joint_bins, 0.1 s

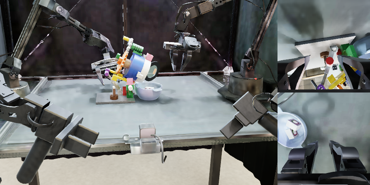R joints -15 -15 37 3 61 -109, 64 -194 133, -1 12 -99, 5 -99 -12, 23. L joints 39 32 0 -39 86 -33, 137 90 58, -71 -12 -69, -2 -98 18, 58. Camera -1022 106 369, 95 -11 -30, -12 -99 0

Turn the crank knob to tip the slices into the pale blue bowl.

128 128 128 128 128 128 100 127 118 130 132 129 132 244
